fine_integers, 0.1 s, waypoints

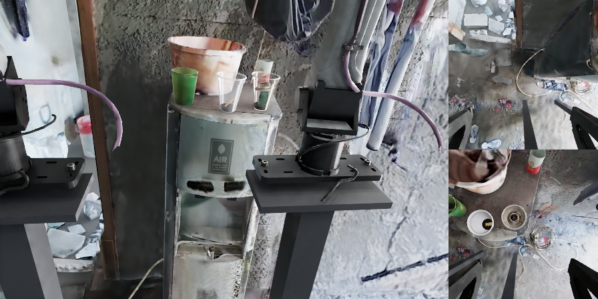R 290 -265 303, 50 1 -87, 9 -99 4, 78. L 277 271 300, 47 -2 -88, 0 -100 2, 90. Camera -412 0 279, 87 -16 -46, -15 -99 7
29046,-26550,30298,30163,1558,8063,7758,27734,27095,30007,30288,74,7618,8960

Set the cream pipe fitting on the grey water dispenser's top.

32161,-23737,26625,29044,6715,7031,5185,27734,27095,30007,30288,74,7618,8960
